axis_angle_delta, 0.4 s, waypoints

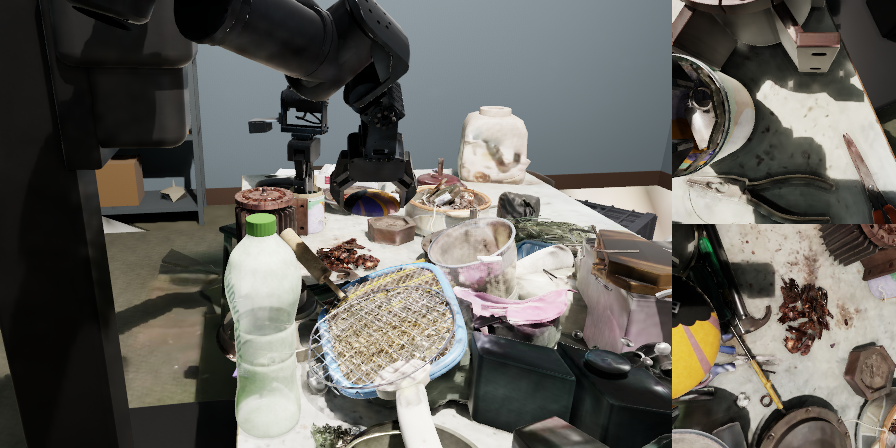R 334 -281 202, 9 50 -86, 98 -17 0, 87. L 281 156 93, -1 0 -100, 42 91 0, 34. Camera 133 -1102 476, 16 92 -34, 99 -17 1

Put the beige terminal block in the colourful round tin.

right position: 0.0 0.0 0.0; rotation: -0.30 0.55 -0.78 0.1; gripper: 4.6
left position: 0.2 -0.1 3.3; rotation: -0.18 -0.98 -0.08 0.3; gripper: 3.3
